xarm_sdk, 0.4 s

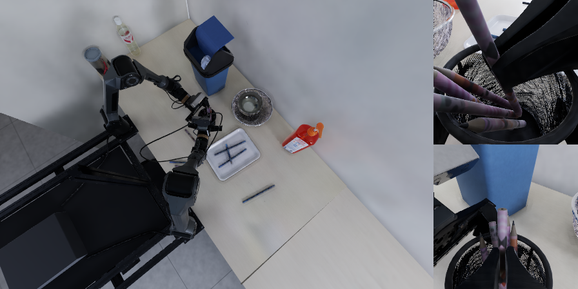R 376 52 111, 68 66 -32, 70 -71 1, 6. L 373 64 67, 23 -88 -41, -97 -26 0, 86. Camera 191 -265 911, 16 21 -97, 79 -61 0
right.set_servo_cartesian([376.1, 52.5, 110.7, 179.0, -71.6, 45.5])
right.set_gripper_position(54)
left.set_servo_cartesian([373.0, 63.7, 67.1, 179.6, -65.6, -74.8])
left.set_gripper_position(730)

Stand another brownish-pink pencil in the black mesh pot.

right.set_servo_cartesian([378.8, 54.7, 114.4, 178.6, -72.6, 45.6])
right.set_gripper_position(0)
left.set_servo_cartesian([373.0, 63.5, 67.2, 179.5, -65.6, -74.8])
left.set_gripper_position(592)
